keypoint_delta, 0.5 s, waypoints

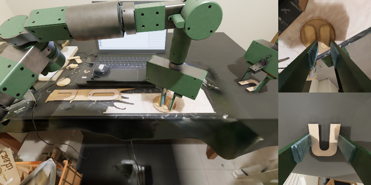R 456 357 412, 0 100 0, -27 0 96, 58. L 95 346 299, 0 100 1, 84 1 -54, 27. Base. Head -3 44. Camera 377, -1 70 71, 100 1 0

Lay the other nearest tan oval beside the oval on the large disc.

R433448493489500509510500491 L438444484499499500507500495 B500500499 E500499
